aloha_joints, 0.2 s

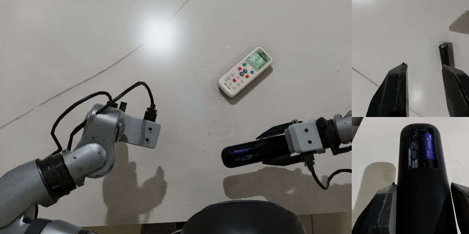R joints -13 -52 -1 -19 22 15 88, 184 -110 85, -13 83 -54, 99 17 2, 42. L joints -71 82 -68 -40 12 49 -75, 255 188 64, 23 9 -97, -93 30 -19, 27. Camera 107 67 733, 22 -1 -97, -4 -100 0
[-1.244, 1.427, -1.187, -0.699, 0.216, 0.855, -1.317, 0.33, -0.218, -0.900, -0.022, -0.340, 0.381, 0.266, 1.540, 0.53]

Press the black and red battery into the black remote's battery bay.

[-1.334, 1.288, -1.333, -0.503, 0.317, 0.997, -1.540, 0.34, -0.218, -0.900, -0.022, -0.340, 0.381, 0.266, 1.540, 0.00]
